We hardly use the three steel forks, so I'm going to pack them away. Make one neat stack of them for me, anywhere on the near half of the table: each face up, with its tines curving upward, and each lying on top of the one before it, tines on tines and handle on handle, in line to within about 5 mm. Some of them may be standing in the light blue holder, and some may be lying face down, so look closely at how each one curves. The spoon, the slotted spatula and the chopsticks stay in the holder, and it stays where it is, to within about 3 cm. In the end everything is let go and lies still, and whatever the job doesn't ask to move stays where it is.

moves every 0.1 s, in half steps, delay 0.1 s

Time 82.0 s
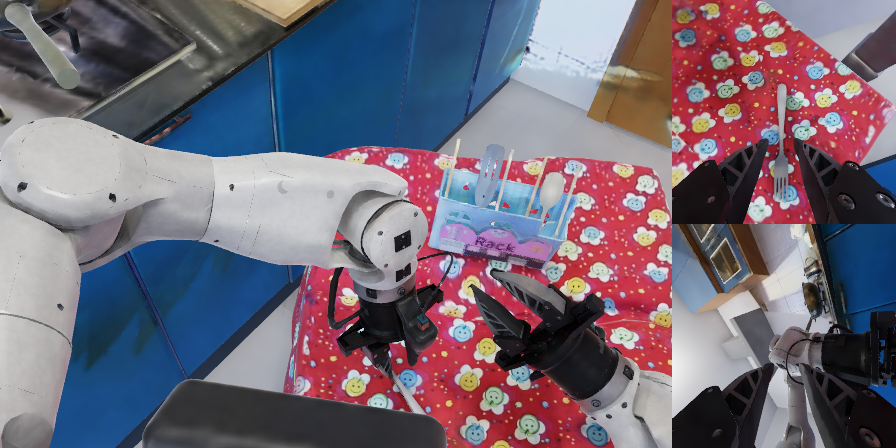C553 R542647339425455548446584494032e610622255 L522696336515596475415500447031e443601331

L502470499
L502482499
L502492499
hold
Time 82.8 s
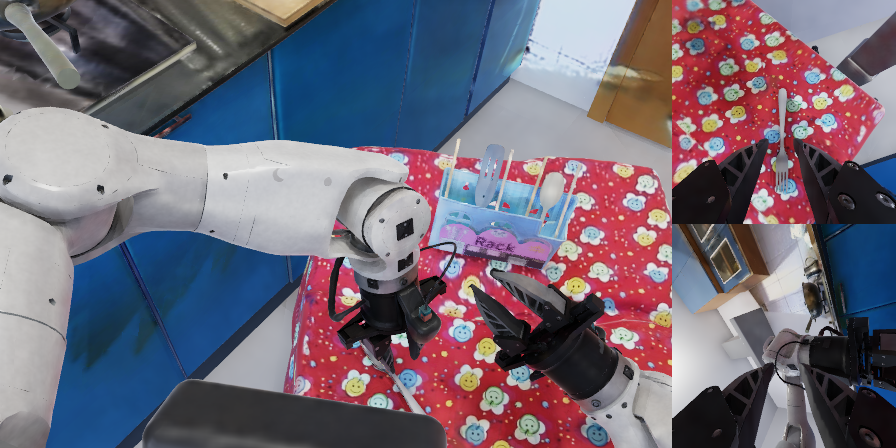C553 R542647339425455548446584494032e610622255 L523691336516596475415500447031e443598331

hold
hold
hold
hold
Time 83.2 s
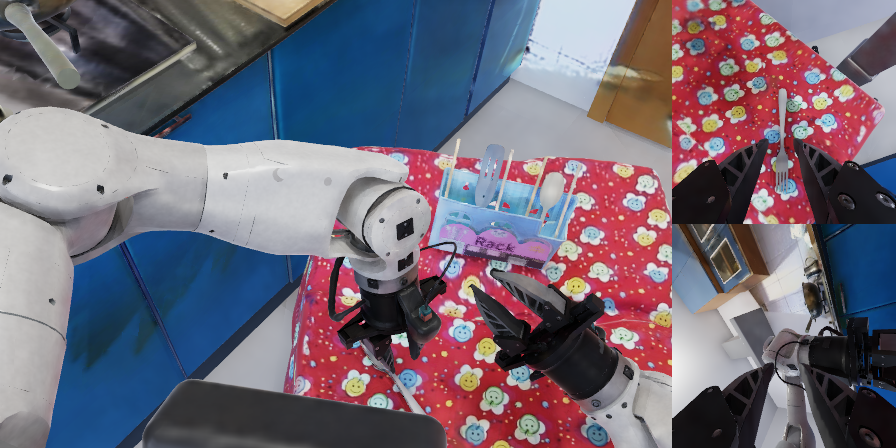C553 R542647339425455548446584494032e610622255 L523691336516595475415500447031e443598331

hold
hold
hold
hold
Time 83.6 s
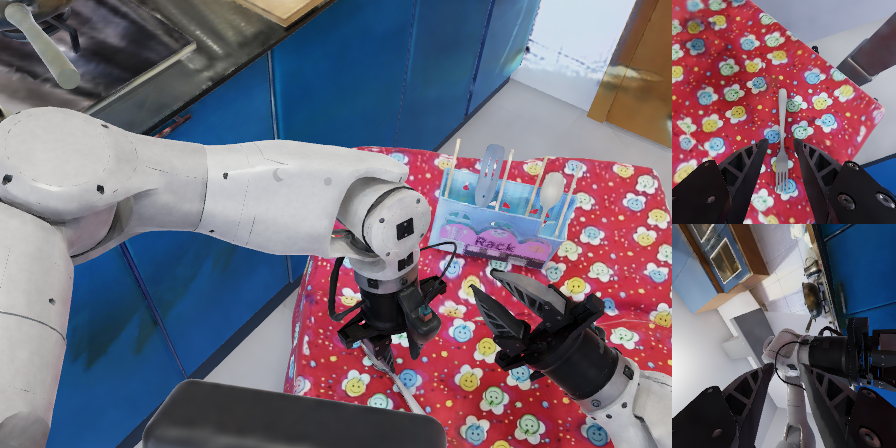C553 R542647339425455548446584494032e610622255 L523691336516595475415500447031e443598331

done
